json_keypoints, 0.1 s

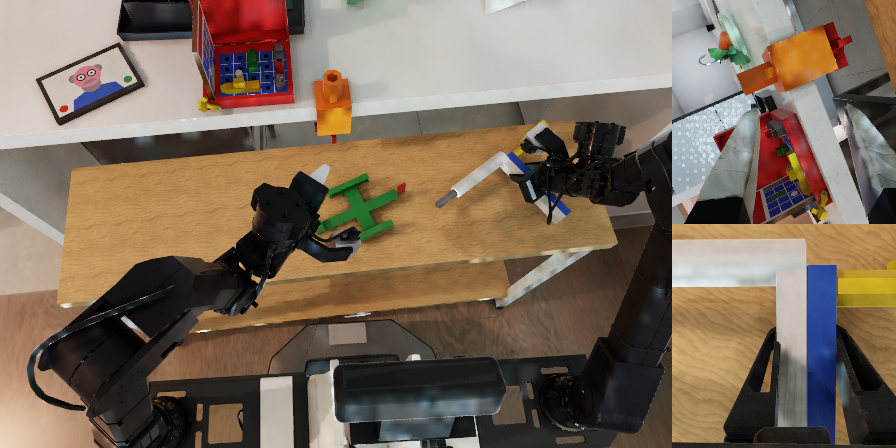R 444 -351 -140, 56 32 -77, 55 -83 5, 32. L 355 57 41, 82 -44 -38, -22 36 -91, 50. Camera 6 55 705, 38 -3 -93, -6 -100 0
{"right": {"points": [377.4, -389.3, -48.3, 429.7, -329.3, -141.7, 458.4, -372.5, -139.0]}, "left": {"points": [257.3, 110.0, 86.5, 347.3, 69.6, 9.7, 362.9, 44.4, 73.3]}}

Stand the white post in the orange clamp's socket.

{"right": {"points": [379.0, -389.7, -45.0, 441.9, -342.6, -136.2, 453.0, -359.2, -135.0]}, "left": {"points": [257.3, 110.0, 86.6, 347.4, 69.6, 9.8, 363.0, 44.4, 73.6]}}
